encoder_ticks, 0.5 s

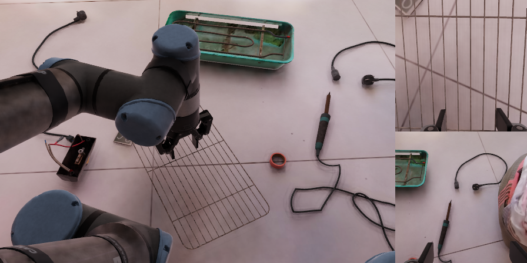R joints -71 -53 -111 -77 81 16, 375 -337 432, 50 1 -86, 1 -100 0, 87. L joints -98 -68 -143 -59 90 -47, 257 111 96, 0 0 -100, 62 -78 0, 60. Camera -126 4 715, 58 11 -81, 19 -98 0
1242,1449,781,1170,2969,2225,87,937,1273,423,1376,3073,1518,60

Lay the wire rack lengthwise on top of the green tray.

1242,1449,781,1170,2969,2225,88,959,980,726,1366,3072,1356,21
